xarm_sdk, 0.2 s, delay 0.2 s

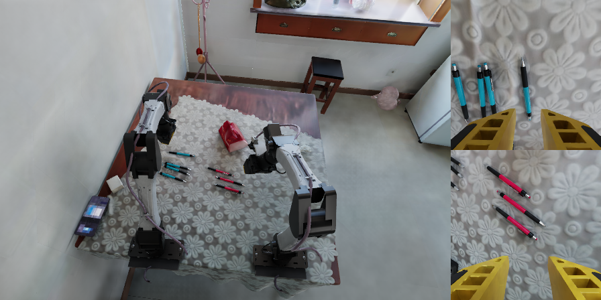R 288 -113 149, 11 39 -91, 31 -89 -34, 36. L 445 257 109, 3 0 -100, 98 -20 3, 22. Camera -190 -15 968, 57 1 -82, 6 -100 3
right.set_servo_cartesian([288.0, -113.1, 148.9, -159.5, -12.8, 14.4])
right.set_gripper_position(323)
left.set_servo_cartesian([445.1, 257.3, 109.1, 178.5, -0.3, 78.5])
left.set_gripper_position(197)

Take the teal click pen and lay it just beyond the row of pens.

finish()
